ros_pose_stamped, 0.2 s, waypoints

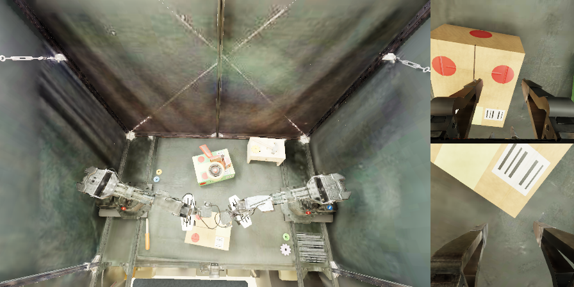R -76 -97 100, -12 20 -97, 88 48 -1, 54. L -82 114 151, 0 -20 -98, 100 3 -1, 52. Camera -175 8 1137, 44 0 -90, 2 -100 1
right_pose: {position: {x: -0.0757, y: -0.0966, z: 0.1002}, orientation: {x: -0.507, y: -0.854, z: -0.054, w: 0.105}}
right_gripper: {position: 0.0539}
left_pose: {position: {x: -0.0816, y: 0.1140, z: 0.1506}, orientation: {x: 0.693, y: 0.713, z: -0.075, w: 0.070}}
left_gripper: {position: 0.0517}

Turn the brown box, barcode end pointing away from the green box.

right_pose: {position: {x: -0.0781, y: -0.0905, z: 0.0966}, orientation: {x: -0.506, y: -0.854, z: -0.057, w: 0.106}}
right_gripper: {position: 0.0546}
left_pose: {position: {x: -0.1149, y: 0.1258, z: 0.1393}, orientation: {x: 0.652, y: 0.751, z: -0.070, w: 0.080}}
left_gripper: {position: 0.0528}
